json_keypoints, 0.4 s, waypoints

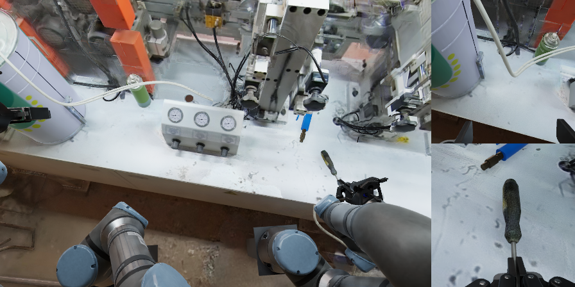R 215 -567 56, 65 9 -75, 25 -96 10, 6. L 373 368 420, 47 -2 -88, 2 -100 4, 88. Camera 39 -81 994, 37 -2 -93, -7 -100 0
{"right": {"points": [136.1, -577.7, 146.3, 211.4, -555.1, 54.7, 217.7, -579.7, 57.4]}, "left": {"points": [316.1, 371.0, 525.9, 374.3, 314.5, 422.5, 371.7, 421.9, 418.2]}}

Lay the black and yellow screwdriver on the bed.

{"right": {"points": [134.8, -577.6, 146.0, 210.8, -557.7, 54.7, 215.7, -577.1, 56.8]}, "left": {"points": [344.3, 399.7, 473.3, 401.6, 332.6, 375.8, 407.1, 439.5, 364.9]}}
